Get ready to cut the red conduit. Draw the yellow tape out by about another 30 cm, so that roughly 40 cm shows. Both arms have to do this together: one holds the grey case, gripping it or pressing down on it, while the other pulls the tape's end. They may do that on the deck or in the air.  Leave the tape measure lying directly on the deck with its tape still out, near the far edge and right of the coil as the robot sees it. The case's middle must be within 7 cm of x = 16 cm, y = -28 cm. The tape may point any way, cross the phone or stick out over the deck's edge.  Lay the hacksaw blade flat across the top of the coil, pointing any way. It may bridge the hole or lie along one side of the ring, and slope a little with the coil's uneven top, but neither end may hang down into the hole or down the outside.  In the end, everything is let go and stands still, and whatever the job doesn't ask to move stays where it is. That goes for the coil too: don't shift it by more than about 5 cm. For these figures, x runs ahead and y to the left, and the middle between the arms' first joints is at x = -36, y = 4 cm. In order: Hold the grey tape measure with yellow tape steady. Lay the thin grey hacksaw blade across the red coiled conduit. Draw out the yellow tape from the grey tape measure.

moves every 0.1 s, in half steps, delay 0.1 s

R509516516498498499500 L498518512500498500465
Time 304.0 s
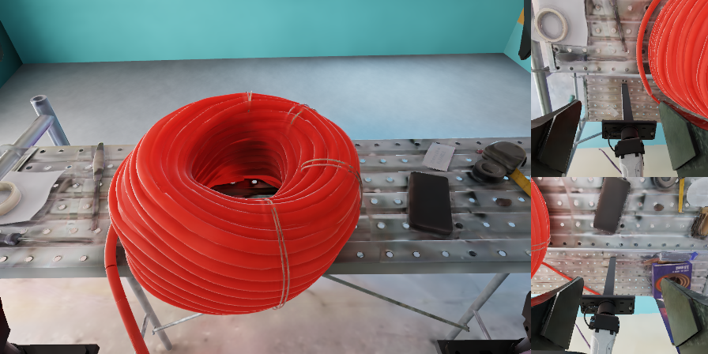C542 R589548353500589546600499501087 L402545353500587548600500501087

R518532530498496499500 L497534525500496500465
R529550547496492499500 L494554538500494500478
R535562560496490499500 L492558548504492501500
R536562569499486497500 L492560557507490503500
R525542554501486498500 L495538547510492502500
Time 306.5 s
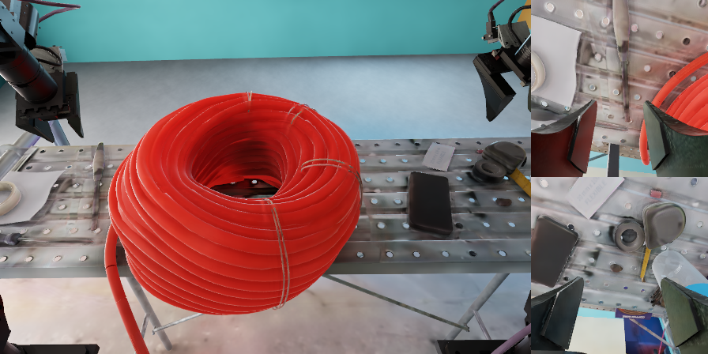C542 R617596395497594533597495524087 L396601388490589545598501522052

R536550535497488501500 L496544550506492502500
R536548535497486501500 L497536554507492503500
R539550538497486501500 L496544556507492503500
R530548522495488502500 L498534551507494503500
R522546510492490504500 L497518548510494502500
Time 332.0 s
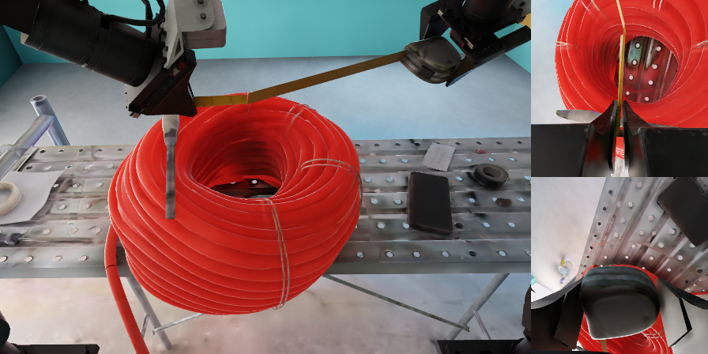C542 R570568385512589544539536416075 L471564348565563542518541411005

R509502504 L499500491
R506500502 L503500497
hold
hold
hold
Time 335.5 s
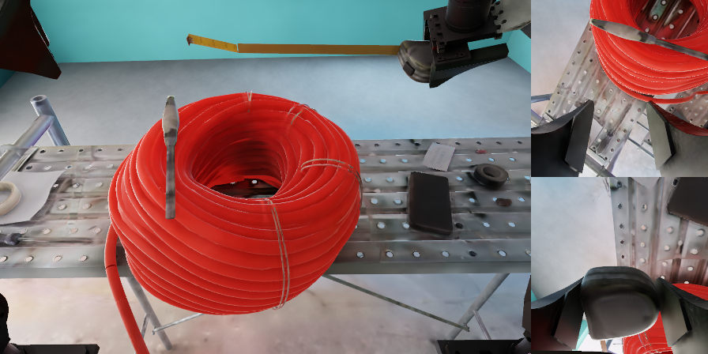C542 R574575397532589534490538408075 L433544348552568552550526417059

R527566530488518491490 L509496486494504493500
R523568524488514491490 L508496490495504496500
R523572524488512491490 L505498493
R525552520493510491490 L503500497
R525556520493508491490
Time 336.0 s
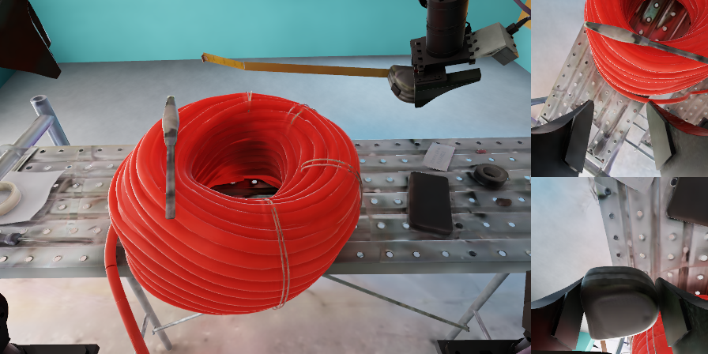C542 R574591402533592522484528406075 L434543346555568549548523415059

R525558524493508491490
R522570532492508493490
R522556526495508492490
R522564515489506494490
R522566510487504495490
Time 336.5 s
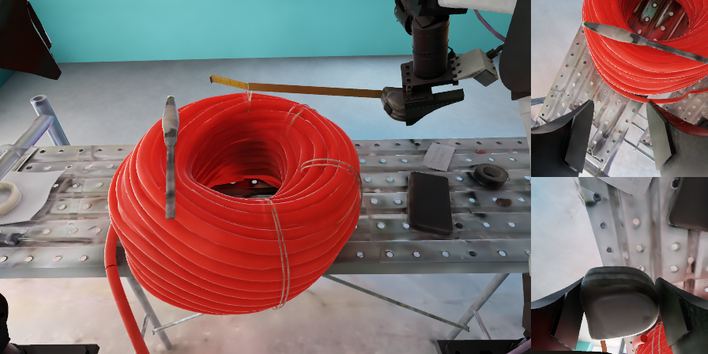C542 R574603406534593515482522404075 L434543346555568549548522415059

R521576512482502496490
R519562505484502496490
R517568496479502499490
R513572488477500500490
R513566488477500500490
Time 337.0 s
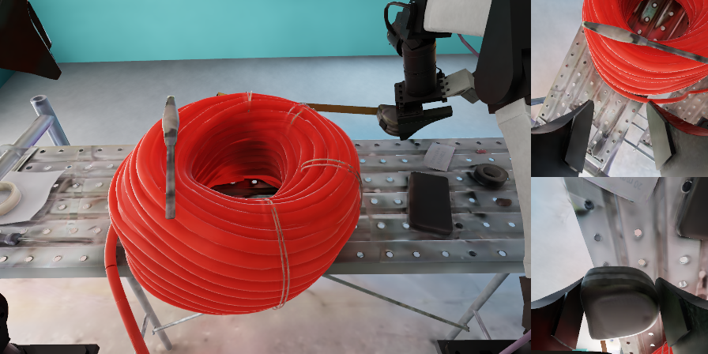C542 R575616411533594509480516403075 L434543346555568549548522415059

R515572478472500500490
R514572469468500499490
R515562467473498498490
R514554463475498499490
R514544458475498497490
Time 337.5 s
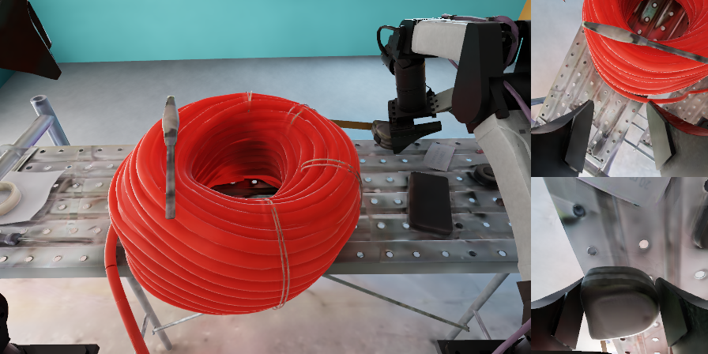C542 R575628413532595501479508403075 L434543346555568549548522415059

R514540463477498498490
R513530464480498497490
R513522464482496497490
R515512465482496496490
R515510467484498496490
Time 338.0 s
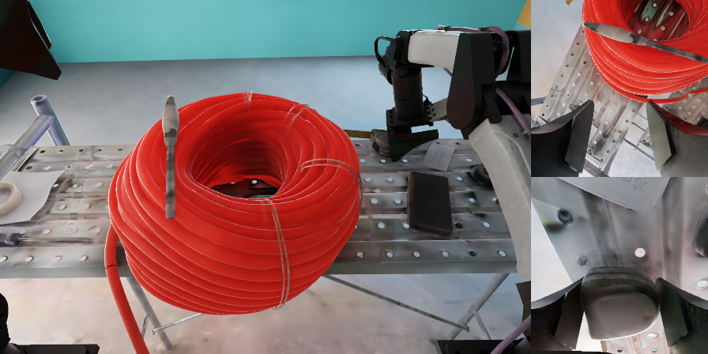C542 R575632412531595499479506402075 L434543346555568549548522415059

R515510465484498496514
R515510467484498496513
R515510467484498496511
R511510470486496497500
R507510477488496498500
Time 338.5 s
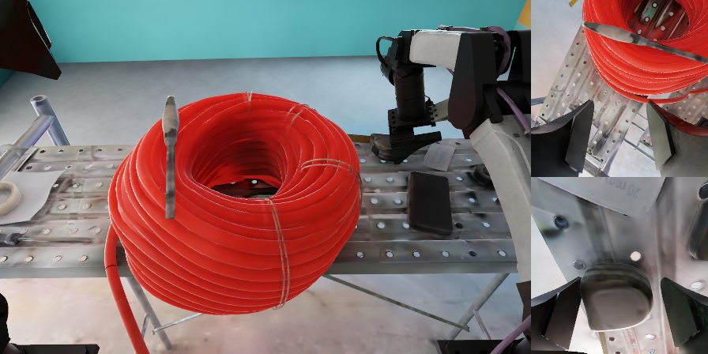C542 R576632410531595496478503402086 L434543346555568549548522415059

R504508482491496496500
R502486488497498497500
R502464494504498495500
R503434503510500495500
R501400513519500494500
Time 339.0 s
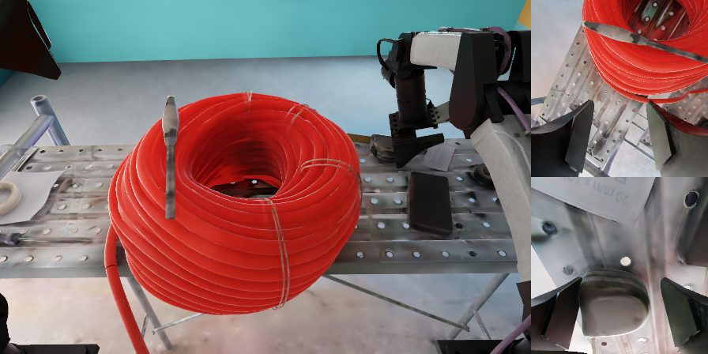C542 R577633407532594491479498402087 L434543346555568549548522415059

R502398524524500494500
R501382526530500494500
R502388522531500492500
R500394522529500492500
R501412530528500493500
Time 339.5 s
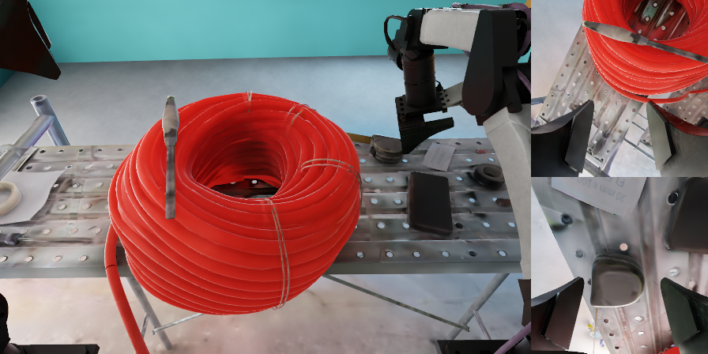C542 R578620407533594498480505402087 L434543346555568549548522415059

R501418532528500493500
R498426529528500493500
R498424529528500493500
R497422531530500494500
R495426537529500496500
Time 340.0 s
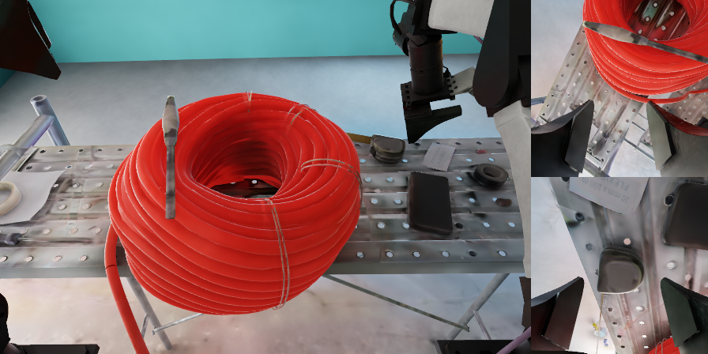C542 R579612407535594503480510403087 L434543346555568549548523415059

R494438534527500495500
R494442534526500495500
R494438534527500495500
R493434536527500495500
R494432534529500496500
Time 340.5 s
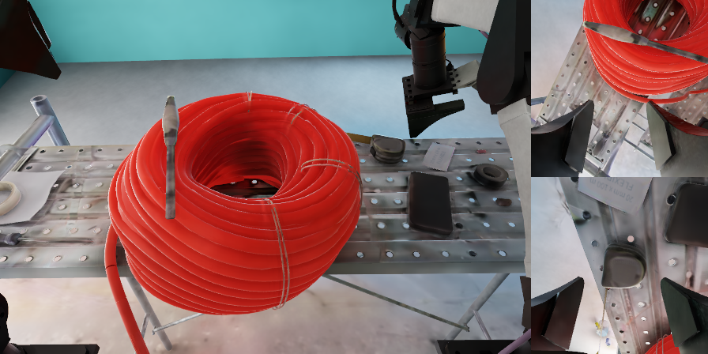C542 R579609407535593505480513403087 L434543347555568549548523416059

R494438534527502495500
R492442533525500497500
R492448533525500497500
R492450533525500497500
R494450534525502497500
R494450534525502497500
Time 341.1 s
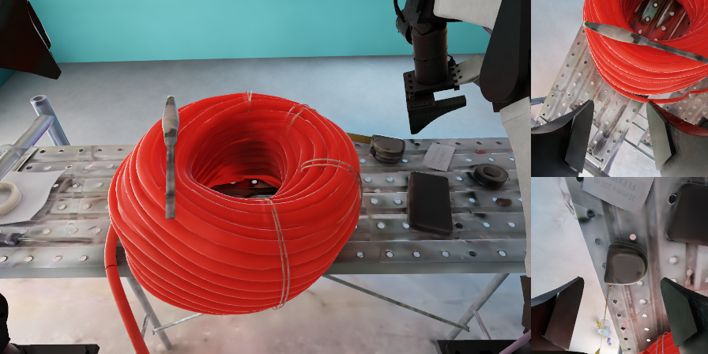C542 R579607408536593508480515403087 L434543347555568549548523416059

R493456529522502498500
R497468525517502500500
R500484517511502500500
R503500510
R503506503
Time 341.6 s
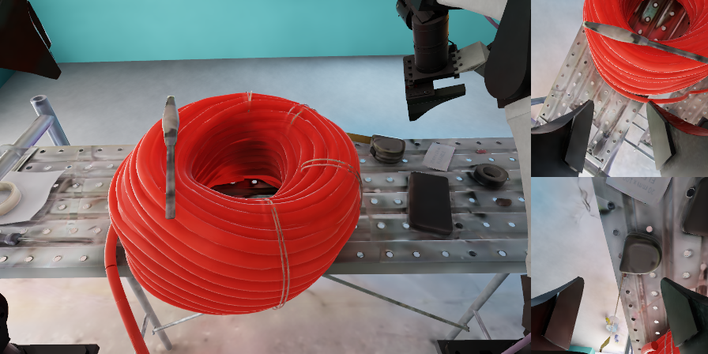C542 R578600411537591517481525405087 L434543347555568549548523416059

R502506501
R501506498
R501508496
R501508496
R501508496
R500508496
R500506496
R499504497
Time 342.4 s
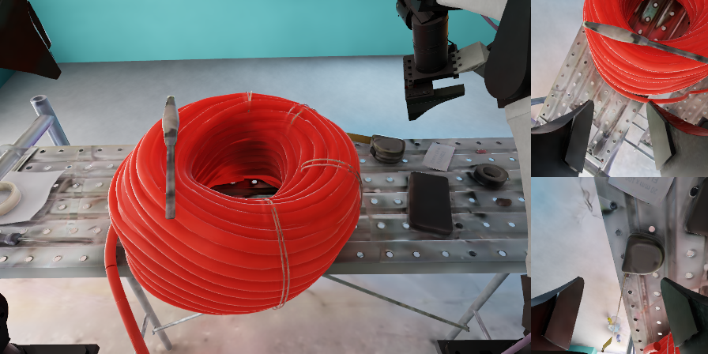C542 R578601412537591517481525405087 L434543347555568549548523416059

hold
hold
hold
hold
hold
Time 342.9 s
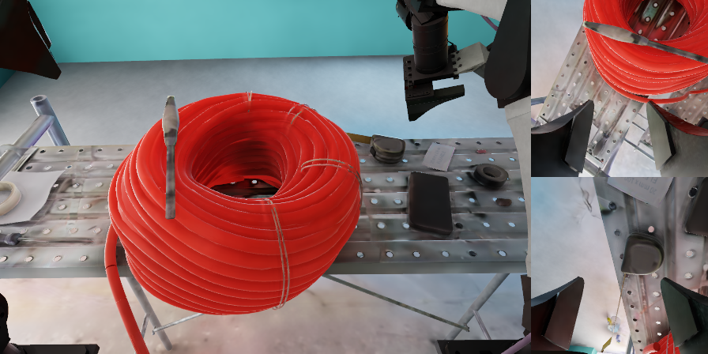C542 R578601412537591517481525405087 L434543347555568549548523416059

hold
hold
hold
hold
hold
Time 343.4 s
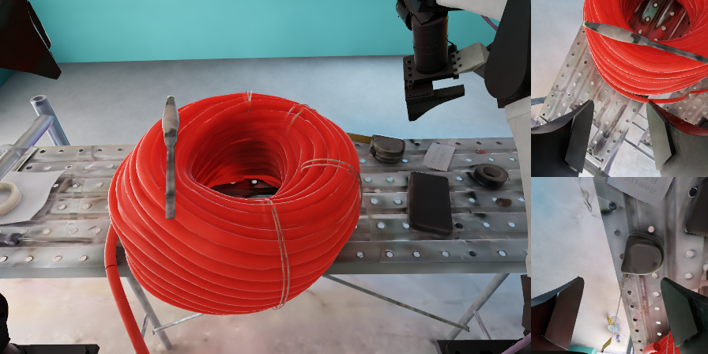C542 R578601412537591517481525405087 L434543347555568549548523416059

hold
hold
hold
hold
hold
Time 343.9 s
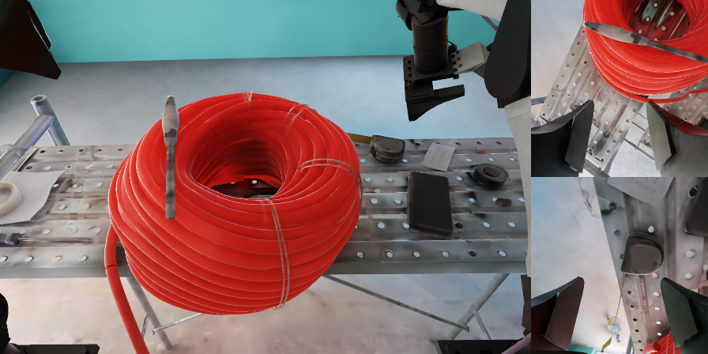C542 R578601412537591517481525405087 L434543347555568549548523416059

done
